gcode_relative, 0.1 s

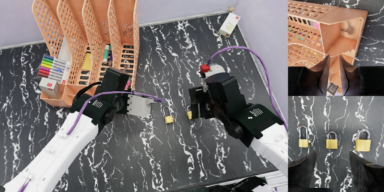R 306 -231 117, 60 1 -80, 0 -100 -2, 64. L 398 58 110, 41 -24 -88, -85 26 -46, 17. Camera 146 -3 753, 34 -6 -94, -20 -98 -1

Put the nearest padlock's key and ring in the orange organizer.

T1 G91 G1 X-0.7 Y-1.5 Z2.7 A0.1 B-0.3 C-0.1 S63.3
T2 G91 G1 X-2.3 Y0.5 Z8.1 A-4.3 B0.7 C5.9 S17.5
